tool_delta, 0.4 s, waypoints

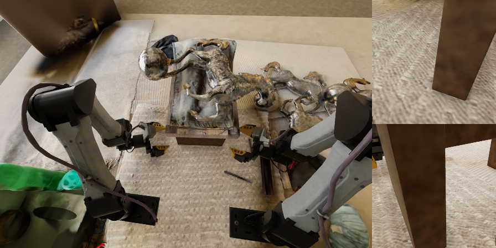R 175 587 202, -88 13 45, 46 6 88, 90. L -126 631 232, 94 25 24, 27 -13 -95, 90. Camera 696, -4 90 42, 100 5 0

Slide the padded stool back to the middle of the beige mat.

R505503498500500494501 L517509503497504512501
